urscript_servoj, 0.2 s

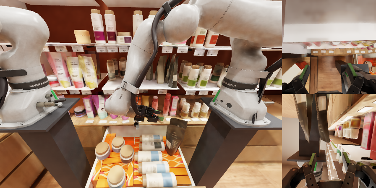R joints 84 74 1 -81 -8 81 -8, 71 -148 434, 4 -96 -27, 99 7 -11, 68. L joints 27 -86 32 -157 15 97 39, 137 683 956, 49 -1 -87, 1 -100 2, 91. Camera -427 -3 851, 89 -3 -46, -2 -100 1
servoj([1.4649, 1.2985, 0.0104, -1.4063, -0.1411, 1.4073, -0.1325]) # right
rq_move(63) # right
servoj([0.4655, -1.5060, 0.5640, -2.7396, 0.2654, 1.6935, 0.6732]) # left
rq_move(0) # left

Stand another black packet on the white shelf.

servoj([1.4161, 1.4332, 0.0316, -1.2276, -0.0419, 1.3407, -0.1043]) # right
rq_move(64) # right
